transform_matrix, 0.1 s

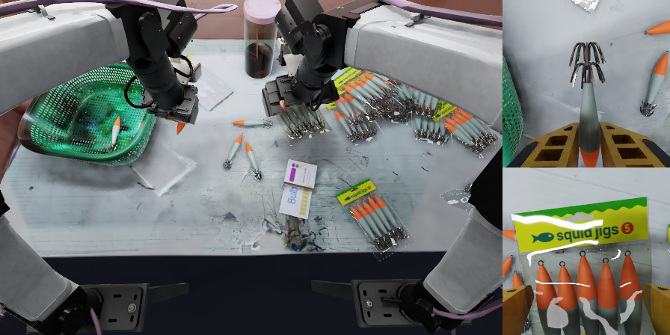R 405 -104 110, 29 6 -95, 25 -97 1, 91. L 367 142 114, 12 -3 -99, -23 -97 1, 16. Camera 53 0 550, 41 -1 -91, -2 -100 0
right matrix: 0.924 0.247 0.291 0.405 0.239 -0.969 0.063 -0.104 0.298 0.011 -0.955 0.110; gripper: 0.091
left matrix: 0.967 -0.226 0.116 0.367 -0.224 -0.974 -0.033 0.142 0.120 0.006 -0.993 0.114; gripper: 0.016

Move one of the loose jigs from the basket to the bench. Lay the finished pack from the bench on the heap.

right matrix: 0.914 0.278 0.295 0.418 0.264 -0.960 0.090 -0.140 0.308 -0.004 -0.951 0.115; gripper: 0.051
left matrix: 0.975 -0.176 0.137 0.370 -0.175 -0.984 -0.019 0.120 0.139 -0.005 -0.990 0.079; gripper: 0.000
